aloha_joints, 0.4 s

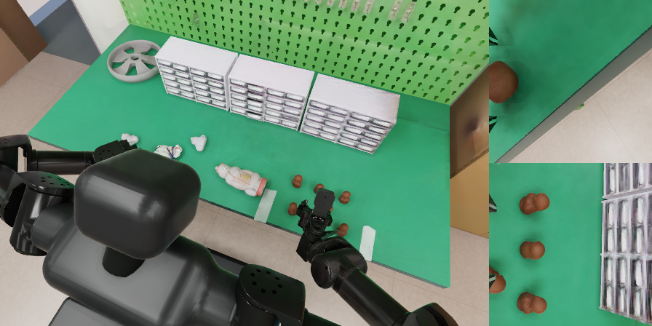R joints -45 -88 91 -135 -85 -3 -45, 394 -299 149, 77 3 -64, 3 -100 0, 55. L joints -30 76 -76 -109 -56 24 -61, 369 463 20, 31 43 -85, -82 57 -1, 62. Camera -16 -218 1040, 46 20 -87, 39 -92 0
[-0.516, 1.328, -1.323, -1.911, -0.983, 0.419, -1.065, 0.58, -0.790, -1.531, 1.587, -2.348, -1.481, -0.059, -0.793, 0.51]

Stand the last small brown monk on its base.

[-0.516, 1.326, -1.323, -1.903, -0.976, 0.409, -1.062, 0.08, -0.790, -1.531, 1.587, -2.348, -1.481, -0.059, -0.793, 0.52]
